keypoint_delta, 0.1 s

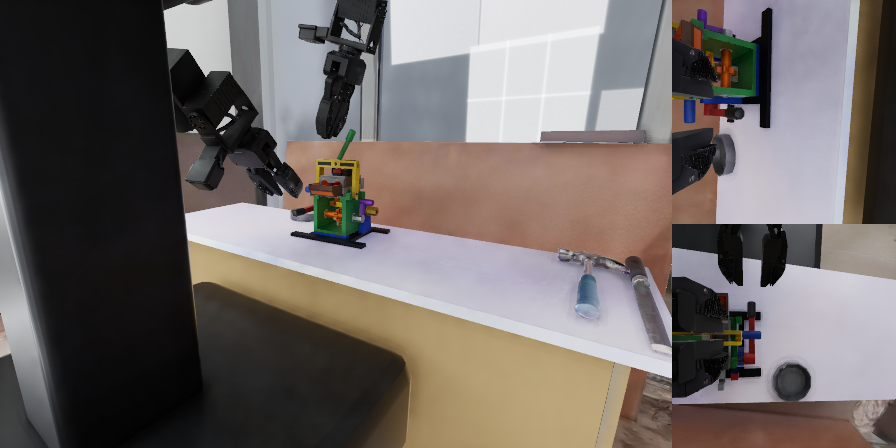R -19 -8 808, -28 95 16, 52 1 85, 7. L -109 118 744, 37 71 60, -86 1 52, 31. Camera 231, 0 25 97, 100 0 0

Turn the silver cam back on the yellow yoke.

R506486500503500506499499498 L500500500496500503504500498
